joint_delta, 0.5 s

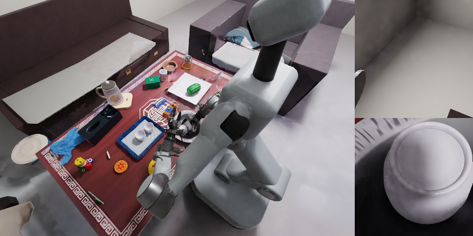R joints -48 47 -41 108 35 -24 5, 284 69 36, 32 65 -69, 86 -50 -7, 97. L joints 43 -24 50 -95 56 -26 -75, 305 113 311, 39 -82 42, -5 -47 -88, 88. Camera -49 535 1035, 36 -43 -83, -76 -65 0

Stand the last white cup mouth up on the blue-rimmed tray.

R519516477478508509508497 L500500500500500500500501
